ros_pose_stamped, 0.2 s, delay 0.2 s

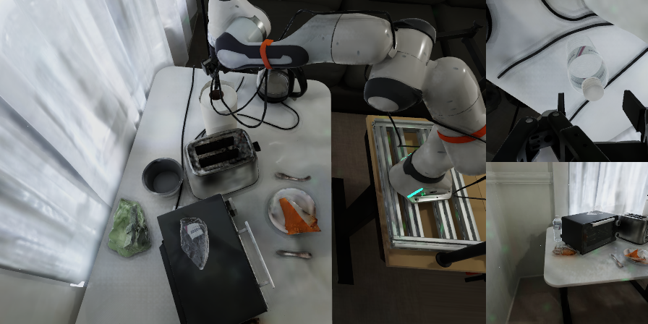R 724 -277 245, 11 -11 -99, 75 66 1, 60. Camera 597 503 1099, 2 -45 -89, -100 -7 1
pose: {position: {x: 0.7243, y: -0.2767, z: 0.2445}, orientation: {x: 0.412, y: 0.908, z: -0.029, w: 0.073}}
gripper: {position: 0.0602}

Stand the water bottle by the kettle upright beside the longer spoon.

pose: {position: {x: 0.7348, y: -0.2798, z: 0.2421}, orientation: {x: 0.424, y: 0.902, z: -0.033, w: 0.070}}
gripper: {position: 0.0603}
